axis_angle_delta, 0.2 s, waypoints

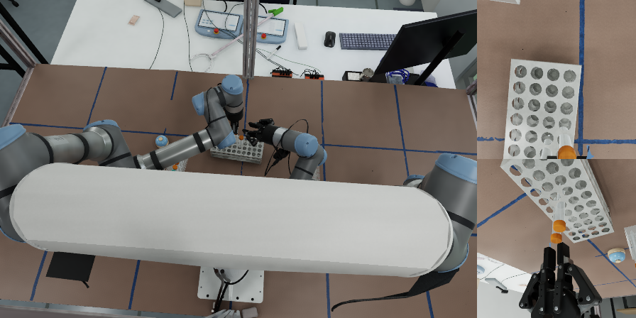R 503 -25 272, 49 68 -54, -81 58 0, 36. L 563 32 154, -2 -3 -100, 100 -1 -2, 22. Camera -151 -27 1394, 42 3 -91, 7 -100 0

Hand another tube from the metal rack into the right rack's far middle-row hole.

right position: 0.0 0.0 0.0
left position: 0.0 0.1 -0.8; rotation: 1.00 0.00 0.02 0.5; gripper: 2.9
